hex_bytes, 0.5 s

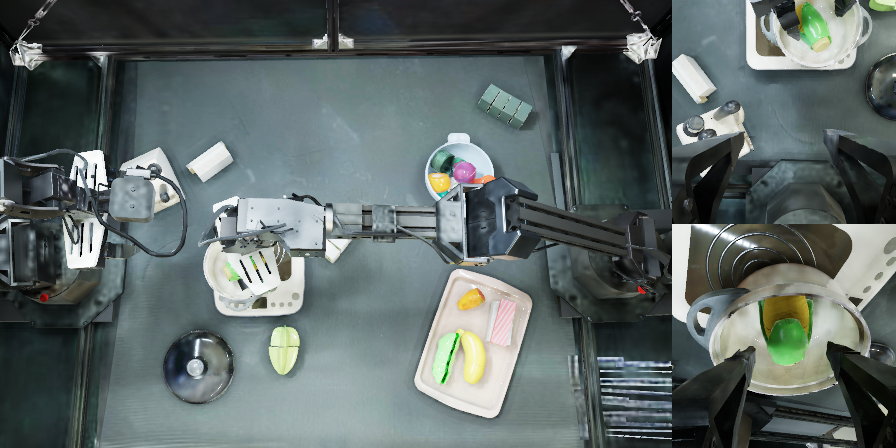R -156 905 145, -19 98 -10, 45 0 -89, 53. L -288 785 186, 35 94 2, 2 1 -100, 61. Camera 994, 0 97 23, 100 0 0

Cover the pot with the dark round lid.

90F8A05877EB82F7B11FB80080080080080080003C
